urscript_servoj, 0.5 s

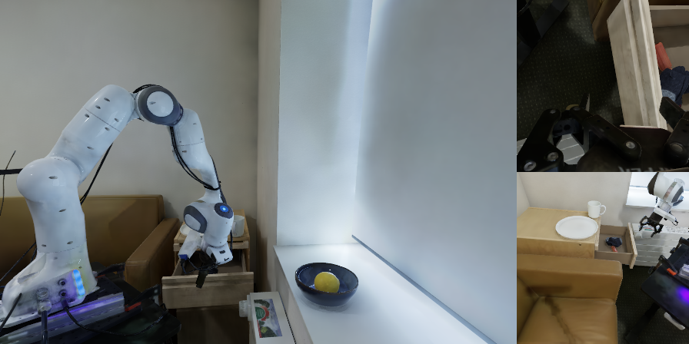R joints -27 37 7 -135 57 155 -22, 412 -92 168, 7 43 -90, 81 50 30, 90. Camera -190 -855 713, 77 62 -13, 63 -78 1
servoj([-0.4717, 0.6539, 0.1284, -2.3488, 0.9876, 2.7116, -0.3820])
rq_move(0)

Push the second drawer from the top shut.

servoj([-0.6962, 1.0823, 0.2251, -2.0402, 1.0672, 2.6351, -0.7548])
